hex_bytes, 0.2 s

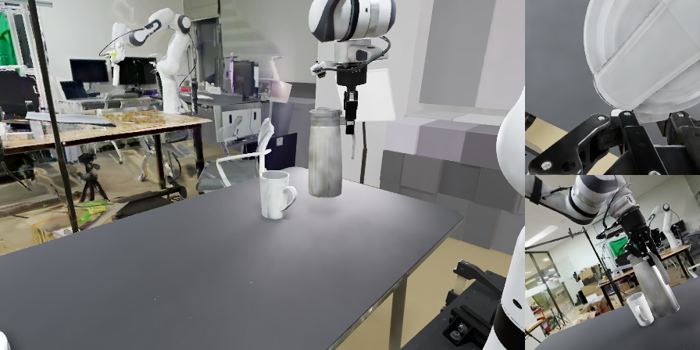R 236 161 883, 6 100 3, 22 -4 97, 26. Camera 420, 0 32 95, 100 0 0

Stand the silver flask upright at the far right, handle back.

83B81687E7EE7F69D4FFD
